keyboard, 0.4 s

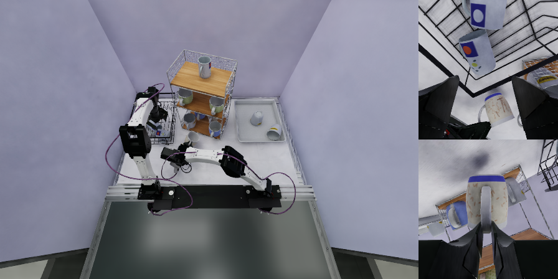R -133 842 448, 0 72 70, -83 -39 40, 13. L -321 798 574, -23 96 16, 54 -2 84, 82. Camera 956, -1 87 50, 100 1 0

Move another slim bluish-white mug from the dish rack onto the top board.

R> d1 f8 w14 i1 q2 l12 x13 L> a21 f22 w24 k1 e3 j10 x1
